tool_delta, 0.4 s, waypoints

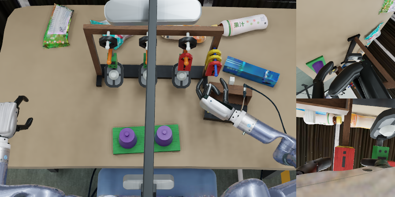R 210 1098 508, 4 25 97, -100 9 2, 53, tips -13 86 138, -25 125 153, -27 73 96, -43 81 86, -57 79 69. L -383 1102 407, 64 59 49, -15 -53 83, 52, tips 23 80 131, 44 122 147, 37 72 86, 53 78 76, 67 77 62. Camera 1278, 0 93 38, 100 0 0

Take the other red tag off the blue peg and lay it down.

R498498526500500500506t500500500i500499500m500500500 L500500500500500500505t500501499i500500500m500500500
